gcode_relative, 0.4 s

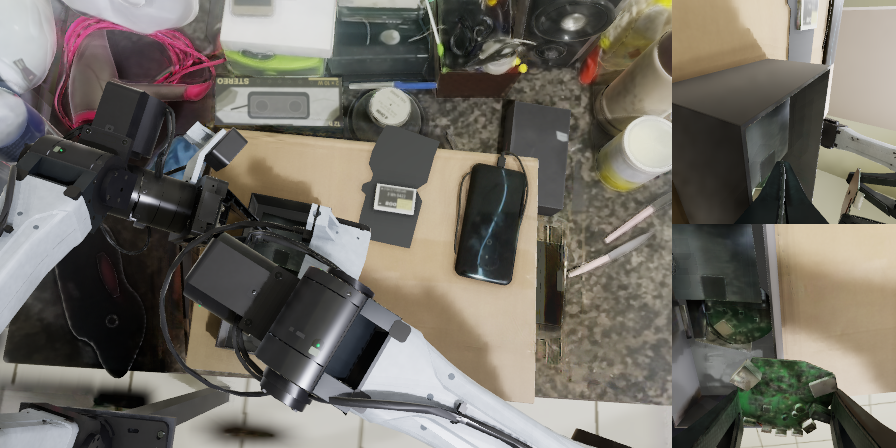R 183 26 403, 14 4 -99, -13 -99 -5, 52. L 273 102 361, -10 -87 -48, -6 -47 88, 0. Camera 144 7 1019, 22 1 -98, 10 -99 1

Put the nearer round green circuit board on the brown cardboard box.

T1 G91 G1 X11.8 Y-53.2 Z-43.0 A-2.2 B3.6 C0.0 S45.2
